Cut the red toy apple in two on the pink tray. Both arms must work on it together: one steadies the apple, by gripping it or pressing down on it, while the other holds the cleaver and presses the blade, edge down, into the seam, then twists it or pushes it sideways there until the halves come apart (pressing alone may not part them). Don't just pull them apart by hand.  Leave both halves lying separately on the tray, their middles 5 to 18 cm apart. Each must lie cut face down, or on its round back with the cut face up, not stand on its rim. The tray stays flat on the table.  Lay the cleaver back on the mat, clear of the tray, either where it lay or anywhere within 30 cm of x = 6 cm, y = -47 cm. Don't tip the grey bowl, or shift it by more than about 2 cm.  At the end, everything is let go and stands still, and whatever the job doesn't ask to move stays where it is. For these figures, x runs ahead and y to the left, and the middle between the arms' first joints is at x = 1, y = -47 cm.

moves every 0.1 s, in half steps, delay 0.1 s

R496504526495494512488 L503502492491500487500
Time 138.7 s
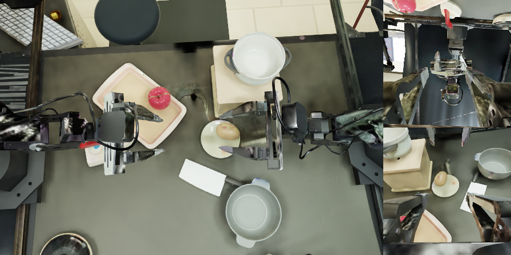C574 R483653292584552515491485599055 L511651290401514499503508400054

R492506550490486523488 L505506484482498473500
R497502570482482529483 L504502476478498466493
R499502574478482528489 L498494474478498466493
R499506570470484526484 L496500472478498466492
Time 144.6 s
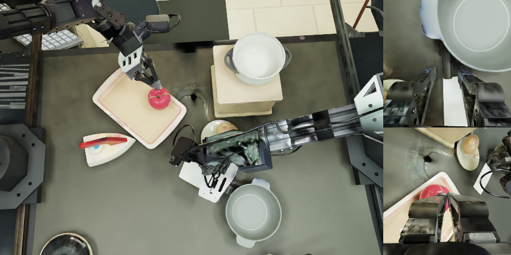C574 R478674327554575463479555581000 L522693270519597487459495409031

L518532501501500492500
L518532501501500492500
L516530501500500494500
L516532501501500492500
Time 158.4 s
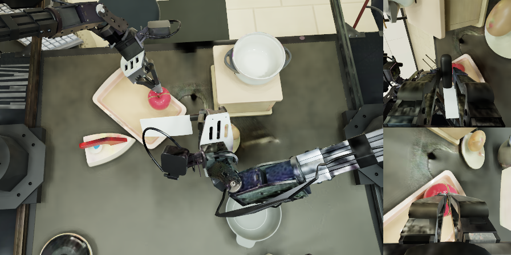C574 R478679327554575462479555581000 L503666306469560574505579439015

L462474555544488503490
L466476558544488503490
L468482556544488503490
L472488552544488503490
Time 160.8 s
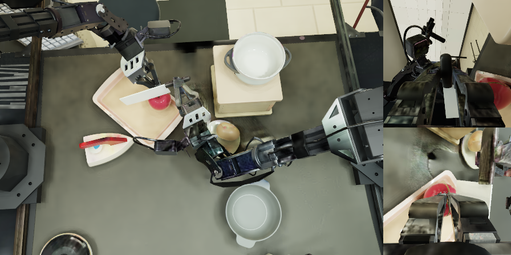C574 R478679327554575462479555581000 L489665326451507587512599498015

L500496500
L500494500
L500496500
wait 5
L500502504498502500490
L499506510496506502490
L497506512496506504490
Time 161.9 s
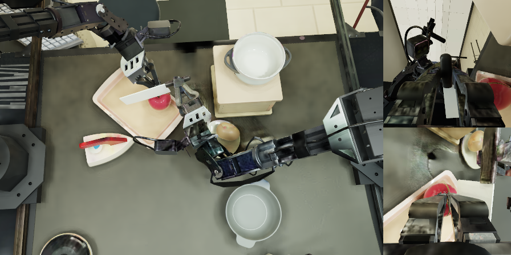C574 R478679327554575462479555581000 L489665327452507587511599498015

L495506508
L494510504
L496512502
L494514500
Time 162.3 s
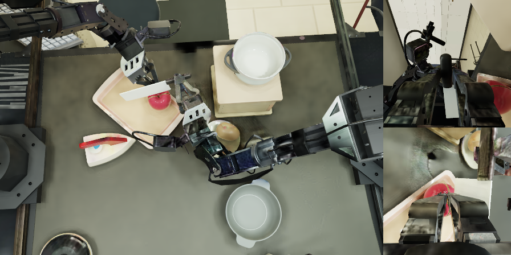C574 R478679327554575462479555581000 L489664328453508588509599496015

L496518500
L494516500
L496518500
L494518500
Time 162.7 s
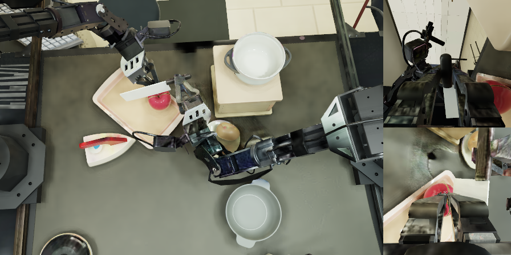C574 R478679327554575462479555581000 L489665328453508588509599496015

L496520500
L496518500
L494520500
L494520500
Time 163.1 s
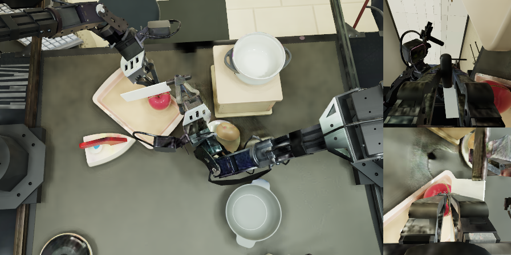C574 R478679327554575462479555581000 L490666328454508588509599496015

L496522500
L494520500
L496526500
L500500500500500500490
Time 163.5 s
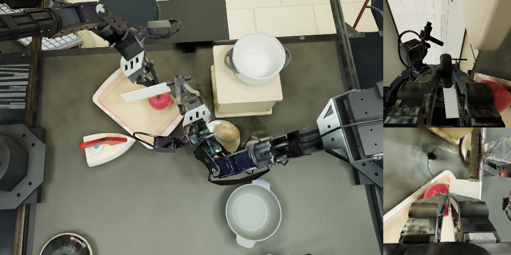C574 R478679327554575462479555581000 L489667328454507588508600496015

L500500500
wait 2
L498502498
L494502496500500494490
L496502494
L496504494
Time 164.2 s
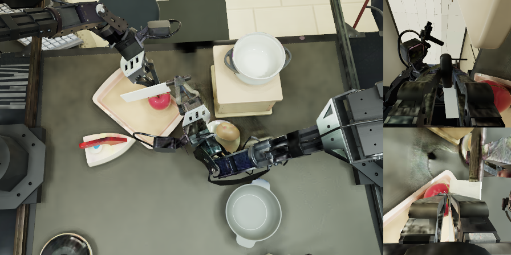C574 R478679327554575462479555581000 L489667328454508588509600496015

L496504496
L496504498
L494506498
L496508500
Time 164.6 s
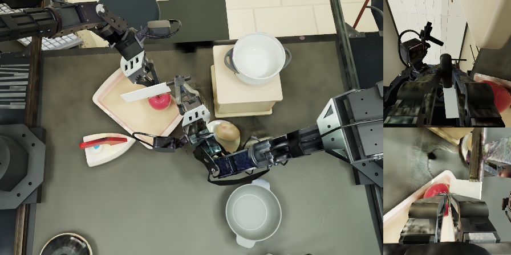C574 R478679327554575462479555581000 L489667328454508588510599496015

L496506504
L496506504
L496508500
L496510498
L498514498
L498516500
L498520500
L496524498
L496528498
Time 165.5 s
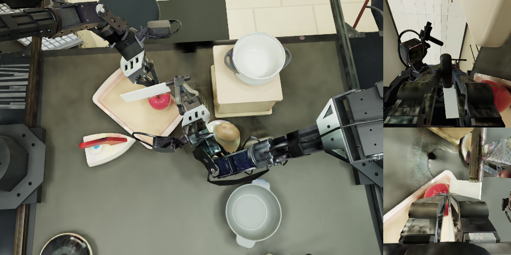C574 R478679327554575462479555581000 L489667328454508588509600496015

L498532500
L498536500
L498538500
L500500500500500500490
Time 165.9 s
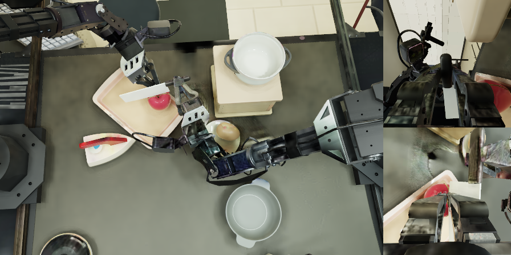C574 R478679327554575462479555581000 L489668328454506589507600497015

L500500500
hold
L500504500
L500504500
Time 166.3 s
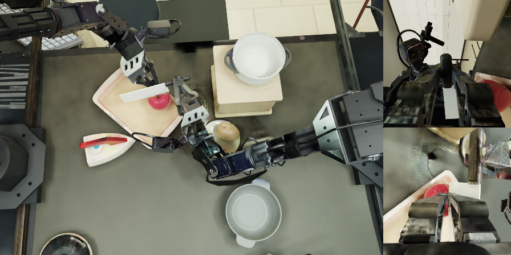C574 R478679327554575462479555581000 L489668328454506589507600497015

L500504498500500496490
L500502496500500494490
L500504496500500494490
L500506494
L500506496
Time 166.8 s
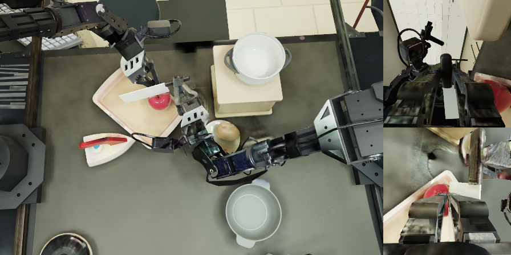C574 R478679327554575462479555581000 L489667328454507589509600497015

L500504500
L500506502
L498506502
L498506504
L498508506
L500508504
L500510500
L500514500
L500518500
L500520500
L500524500
L500528500
L500532502
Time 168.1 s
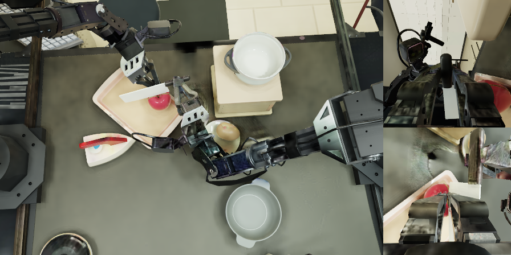C574 R478679327554575462479555581000 L489668328454506589508600497015

L500534500
L500540500498498494490
L500500500500500500490
L500500500
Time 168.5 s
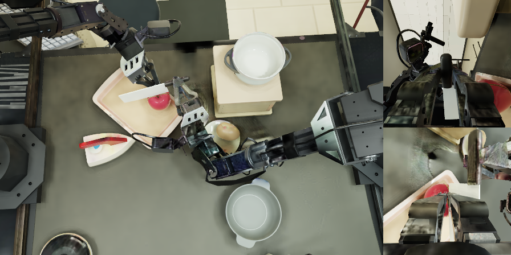C574 R478679327554575462479555581000 L488668328454505589506600497015

L500504500
L500504500
L500504500
L502502498500500496490
L502504496499500492490
L502504494499500492490
L504504494
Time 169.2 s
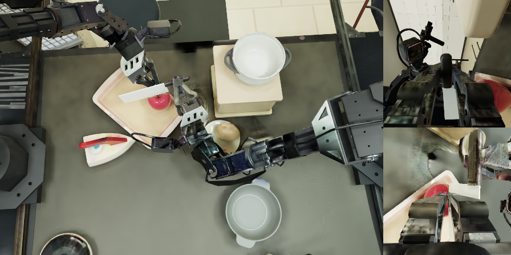C574 R478679327554575462479555581000 L488668328454506589508600497015

L504506496
L502508500
L500506506
L500508506
L500508506
L497508508
L502512506
L504512500
L502516500
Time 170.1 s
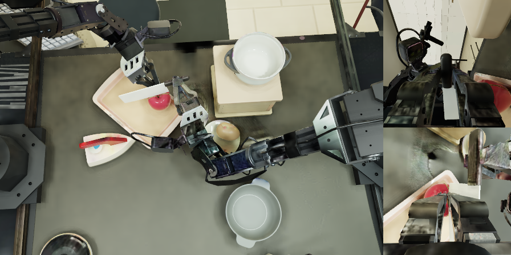C574 R478679327554575462479555581000 L488668328454507589509600497015

L502520500
L504522502
L504524502
L502532500
L502534502
L502538500
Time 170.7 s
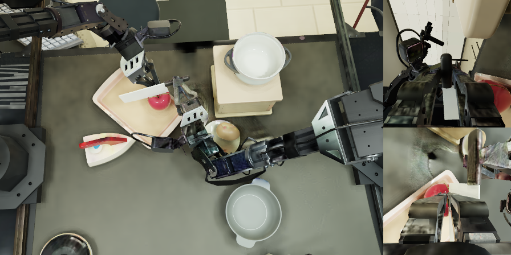C574 R478679327554575462479555581000 L488668328454506589507600497015

L502542500498498494490
L502538494498498494490
L500500500500500500490
hold
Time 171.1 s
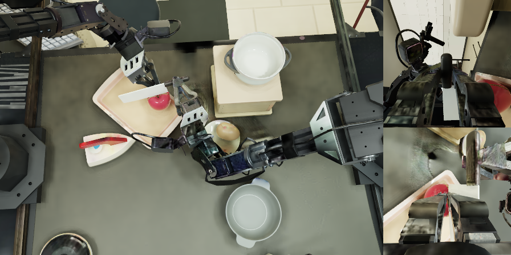C574 R478679327554575462479555581000 L488668328454505589506600497015

L500504500
L500506500
L500502500498500494490
L500494502499500490490
L502496502499500492490
L502494502501500492490
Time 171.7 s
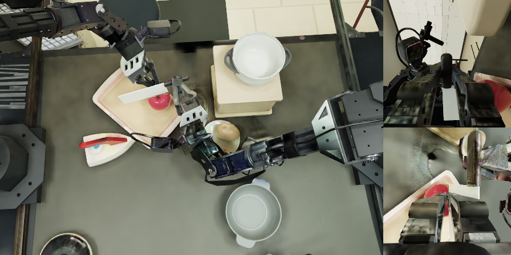C574 R478679327554575462479555581000 L488668328454507589509600497015

L500492502501500492490
L502494500
L502494500
L502490500
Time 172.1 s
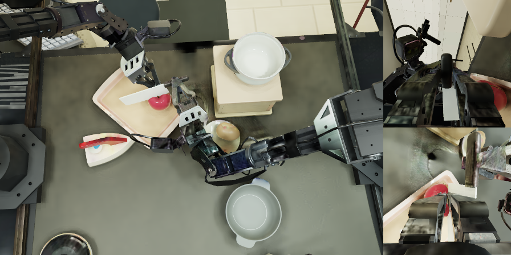C574 R478679327554575462479555581000 L488669328454510588515599496015

L500490498
L502490496
L500492496
L502492496
L502492496
L500492494
L500490496
L502494496
L502494496
L500494494
L500494496
L500498496
L500496496
L500496496
L500496496
L500496494
L500496496
hold
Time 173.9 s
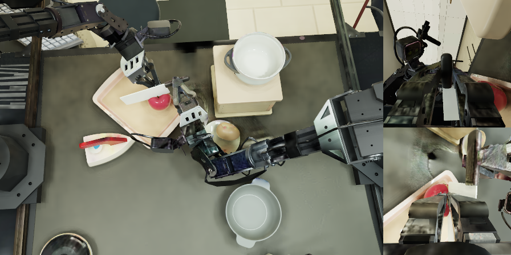C574 R478679327554575462479555581000 L489668328455510589514599496015

hold
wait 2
L500506500
L500510500502500502490
L500514500502500504490
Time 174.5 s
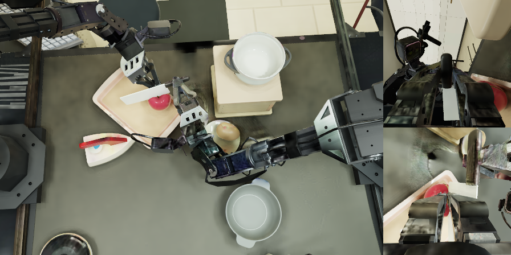C574 R478679327554575462479555581000 L489668328455509589513599497015

L500520500
L500522502
L500522502
L500520496
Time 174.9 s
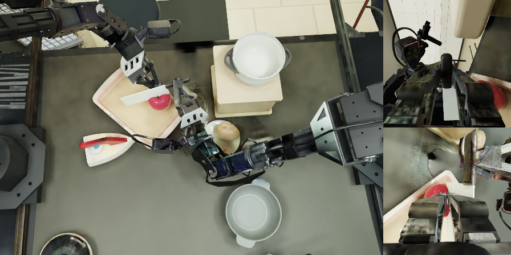C574 R478679327554575462479555581000 L489670328454508589511599497015

L501512492
L503508486
L503508484
L501510480
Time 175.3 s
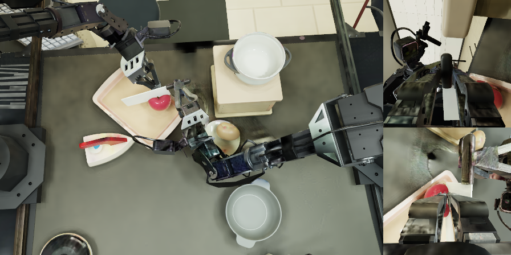C574 R478679327554575462479555581000 L489671327455507589511599498015

L501510482
L501510484
L501510492
L504508502
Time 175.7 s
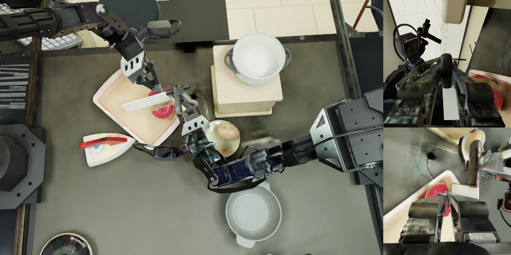C574 R478679327554575462479555581000 L489671324453507588511599498015

L503510508
L503508508
L503508508
L502506506
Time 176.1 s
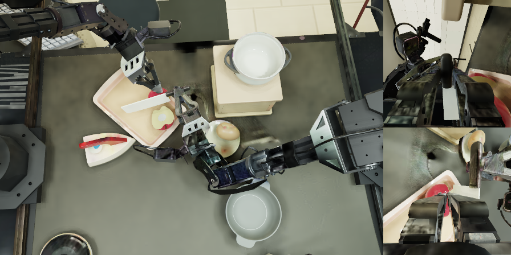C574 R478679327554575462479555581000 L489671323453507588511599498015

L502506506
L502502506
L502500504
hold
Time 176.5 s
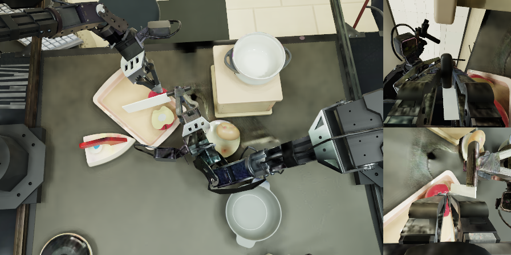C574 R478679327554575462479555581000 L489672324454508588512599498015

hold
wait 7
R500502500 L503476490490502499490
R500504498 L507450480480504499490
R496502502 L508440469466506502490
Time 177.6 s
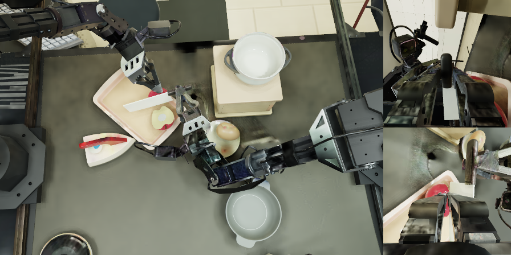C574 R479679327554575462479555581000 L490671324456511589514599494015

R494502504 L509450461458506501490
R487504507 L513468453454506501490
R483506511 L512474449452506502490
R481506513 L514480445452506502490
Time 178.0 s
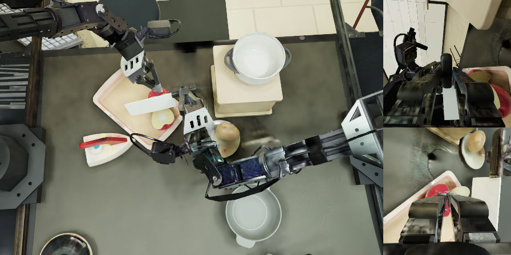C574 R478679327554575463480555581000 L494666319462533587514595471015

R479506515 L514482441452506502490
R479506513 L517488437452506500490
R479506511 L517492435452506500490
R476478502 L515498437456506503490
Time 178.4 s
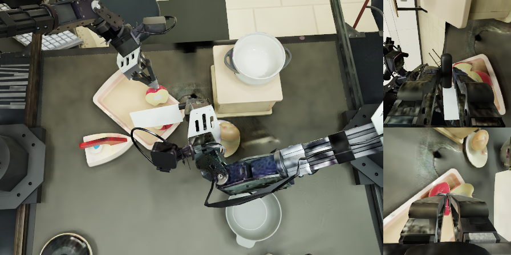C574 R476679330554576463480554581000 L498666311468556576513582445015

R472446498 L512500443460504503490
R474428496 L508500448466502504490
R465424487 L508500448468502504490
R457428479 L508504446468504502490
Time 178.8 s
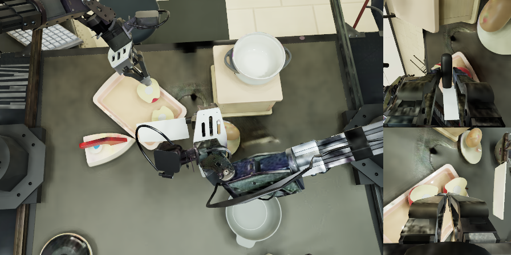C574 R472672329553576462479555581000 L502669303472572564510568427015

R456432477 L508504450468502502490
R448442472500498498534 L508508448468502504490
R440450466498498500534 L510510449466502504490
R440458470498498500525 L511512455468502502490
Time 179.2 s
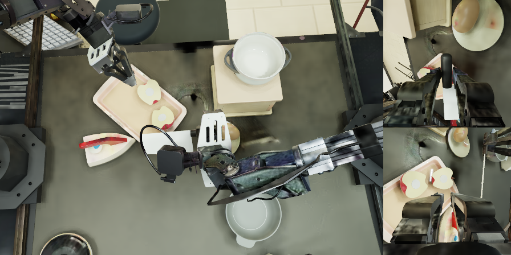C574 R464662324553576462480555581018 L504671295475583550507553416015

R461474481498498500506 L517522453464504501490
R481488491 L522534451458506499490
R492494495 L524540452454508499490
R496496500 L524544452454508499490
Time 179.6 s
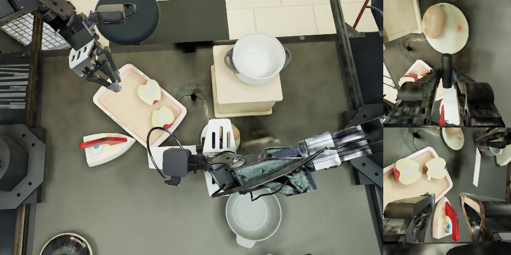C574 R458658321553576462480555581033 L508677286478592532504533406015

R498496500 L523550458454508499490
L519548461454508501490
R496498500 L510530475468506502490
L505528480476504502490
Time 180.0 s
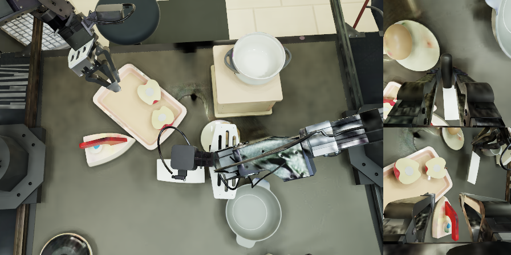C574 R458657321554576462479555581033 L512685279481598508499508400015

L507528480482502501490
L507532484482502501490
L505526488488502501490
L504526494494500500490
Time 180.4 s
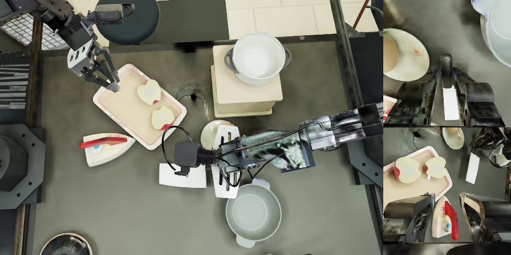C574 R458657321554575462479555581033 L513689277480598497496497400015

L504526494
L506528494
L504526494
L505524492
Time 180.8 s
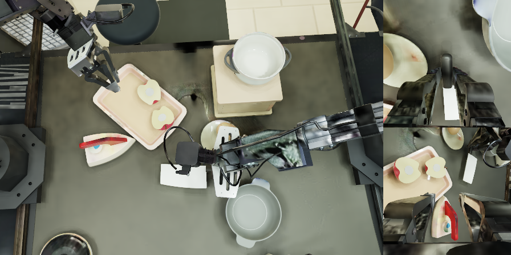C574 R458657321554575462479555581033 L514692276480598496496495400015

L505524492
L503520492
L503516492
L502510494
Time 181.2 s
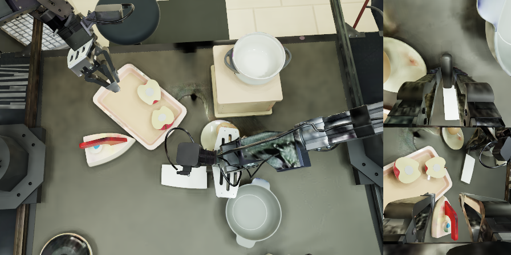C574 R458657321554575462479555581033 L514694276480598496496495400015

L502508496
L502508496
L505510492
L502506494
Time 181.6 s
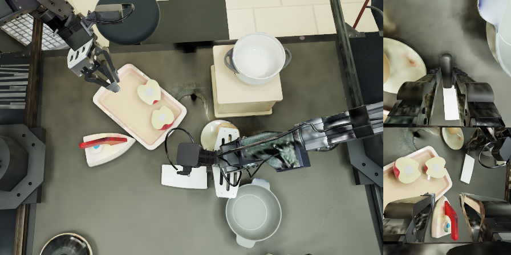C574 R458657321554575462479555581033 L514695276480598496496495400015

L502504496
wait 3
L500502498
L500504498
L498502500500500500520
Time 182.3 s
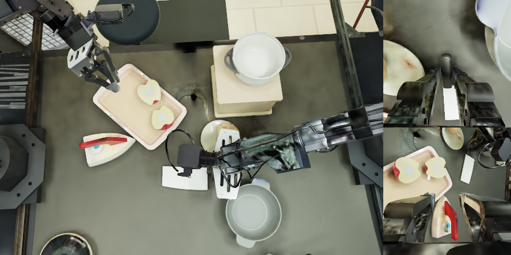C574 R458657321554575462479555581033 L514696276480598496496495400015

L500502500500500500520
L500502502500500500516
L499502508
L501502510
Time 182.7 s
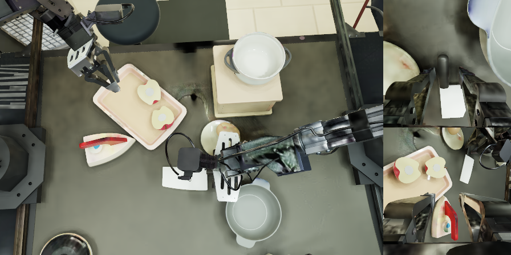C574 R458657321554575462479555581033 L514696274480598495497495400033

L501502508
L499502508
L501466510
L501432510
L499400510
L489382509500502506500
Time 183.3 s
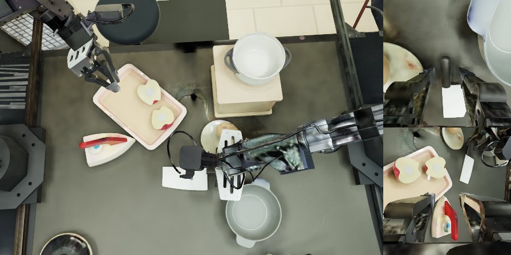C574 R458657321554575462479555581033 L516691275483598496497495400033

L493378510498502506500
L497380514498502506500
L497416512498504506500
L491448507500502506500
